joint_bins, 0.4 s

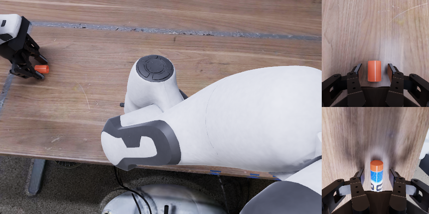R joints 11 32 20 -122 -4 157 72, 491 83 24, -1 17 -98, -100 -9 -1, 47. L joints 16 52 4 -80 -32 121 79, 680 405 21, 3 -42 -91, -100 -8 1, 47. Camera 175 -17 814, 46 5 -89, 10 -99 0

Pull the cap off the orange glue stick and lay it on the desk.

124 119 132 126 132 119 126 255 129 122 129 128 130 121 126 255
